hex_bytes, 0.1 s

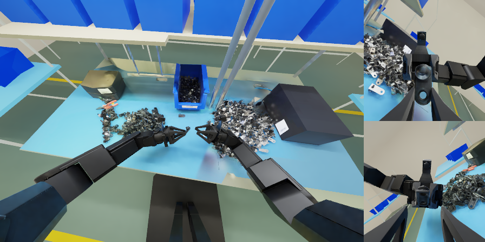R 80 450 202, -96 -23 12, -4 59 81, 42. L 8 454 194, 98 -14 11, 0 -62 -78, 19. Base. Camera 619, 0 87 50, 100 0 0

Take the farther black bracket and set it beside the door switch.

8008238117E080681B948800800800800800800FFF800800800
